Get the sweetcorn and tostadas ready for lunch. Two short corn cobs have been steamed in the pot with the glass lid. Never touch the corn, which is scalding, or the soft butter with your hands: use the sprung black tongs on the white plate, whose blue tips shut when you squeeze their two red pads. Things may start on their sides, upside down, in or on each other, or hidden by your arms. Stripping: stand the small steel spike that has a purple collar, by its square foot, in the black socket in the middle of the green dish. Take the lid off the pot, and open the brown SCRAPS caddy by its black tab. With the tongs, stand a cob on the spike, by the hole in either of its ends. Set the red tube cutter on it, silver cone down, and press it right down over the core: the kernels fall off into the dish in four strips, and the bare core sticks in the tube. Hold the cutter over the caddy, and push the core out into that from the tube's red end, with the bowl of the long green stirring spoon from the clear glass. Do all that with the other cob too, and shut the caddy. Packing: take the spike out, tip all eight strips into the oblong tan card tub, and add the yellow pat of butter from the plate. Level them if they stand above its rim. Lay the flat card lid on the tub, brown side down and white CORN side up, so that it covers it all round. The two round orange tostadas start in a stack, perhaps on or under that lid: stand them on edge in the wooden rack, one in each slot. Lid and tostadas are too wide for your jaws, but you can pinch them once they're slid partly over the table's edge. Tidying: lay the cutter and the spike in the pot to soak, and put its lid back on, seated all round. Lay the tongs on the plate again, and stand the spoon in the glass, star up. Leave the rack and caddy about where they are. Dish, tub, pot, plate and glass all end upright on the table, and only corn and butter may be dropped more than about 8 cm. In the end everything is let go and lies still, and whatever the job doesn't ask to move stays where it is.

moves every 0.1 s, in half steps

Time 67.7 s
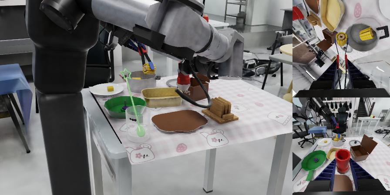C522 R531580516464532588593500538042e513525412 L494579585570570491442564551032e383556588

L504492499437436505490
L506492498437436505490e519510501
L506492498437438505490e513500509
L503496497468468503490
L504496499493494498490
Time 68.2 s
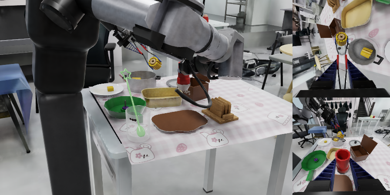C522 R531580516464532588593500538042e513525412 L494578585571570492430570489032e387560586

hold
hold
L501496498
L501496498
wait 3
L497512476489502505490e504498505
L484544413464508519490e502490514
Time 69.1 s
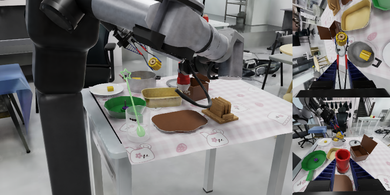C522 R531580516464532588593500538042e513525412 L493580579569571485427567484032e387559587

L453578349438512538490e503482524
L416588318424510557490e502476529
L389576326426504569490e502474531
L388552361442500566490e503476526
L421528418465500545490e502484516
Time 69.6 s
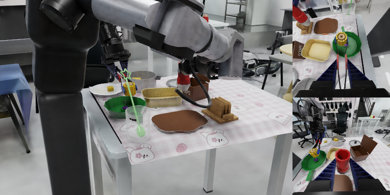C522 R531580516464532588593500538042e513525412 L470597539529573438407505462032e387554593

L469512469488500518490e500494506
L495504497
hold
hold
hold
L499510502
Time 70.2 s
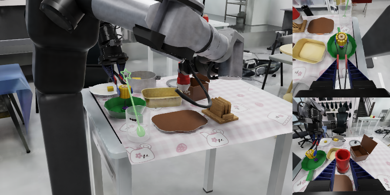C522 R531580516464532588593500538042e513525412 L468598537526572436407500462032e387553594

L497522505
L497528503e496480516
L498524501e500478521
L496522501
L498518501
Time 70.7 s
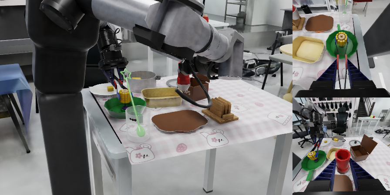C522 R531580516464532588593500538042e513525412 L468603538526572436407500462032e387551596

L500516500
L498510501e500490508
L498508501e501488510
L498510501
L500512500
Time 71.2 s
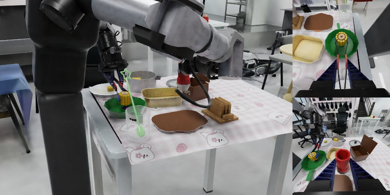C522 R531580516464532588593500538042e513525412 L468606538526572436407500462032e387550596

L500512500
L500510500
L500506500
hold
hold
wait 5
